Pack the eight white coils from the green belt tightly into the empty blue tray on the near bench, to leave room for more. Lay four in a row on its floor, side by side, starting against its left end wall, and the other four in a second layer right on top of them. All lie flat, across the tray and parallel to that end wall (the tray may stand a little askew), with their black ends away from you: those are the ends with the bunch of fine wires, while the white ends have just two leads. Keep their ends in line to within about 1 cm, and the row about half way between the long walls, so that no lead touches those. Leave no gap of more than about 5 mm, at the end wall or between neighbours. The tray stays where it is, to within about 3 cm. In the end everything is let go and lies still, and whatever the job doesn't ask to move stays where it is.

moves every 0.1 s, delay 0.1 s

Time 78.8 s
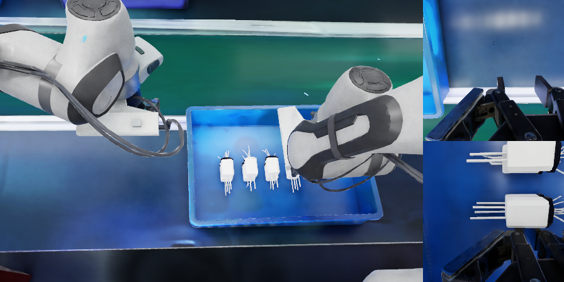C563 R564712341495600496493503600014e582554279 L465683347500600500400500493043e424551257

R468500497
R467501497
R467502498
R466503497
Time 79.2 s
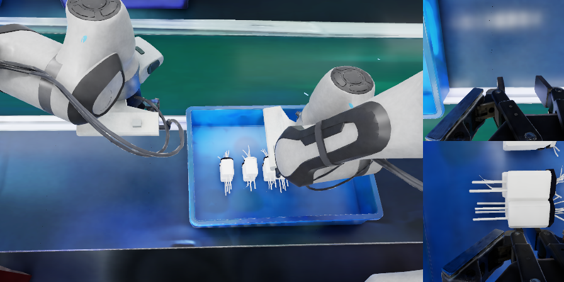C563 R556711340495600497493503600014e580554278 L465683347500600500400500493043e424551257

R465503497
R465504496
R465504496
R464504496
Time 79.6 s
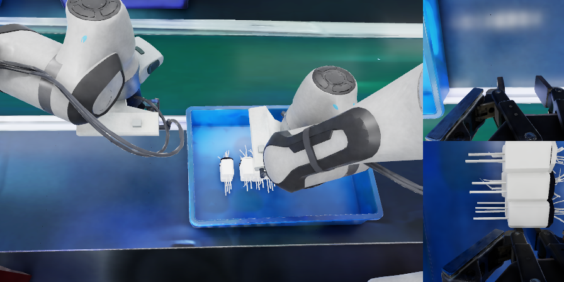C563 R549711340495600498493502600014e579554279 L465683347500600500400500493043e424551257

R464505495
R463505495
R463505495
R463505495
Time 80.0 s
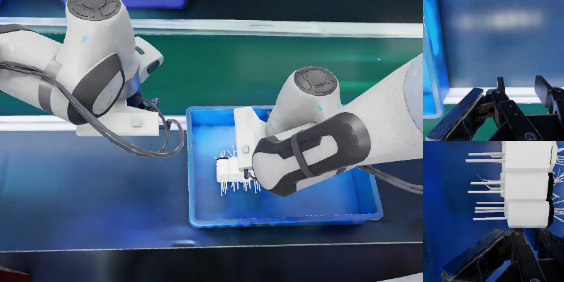C563 R541711339495600498493502600014e577555280 L465683347500600500400500493043e424551257

R463504495
R463504495497500501500
R463504495497500501500
R467504494497499500500
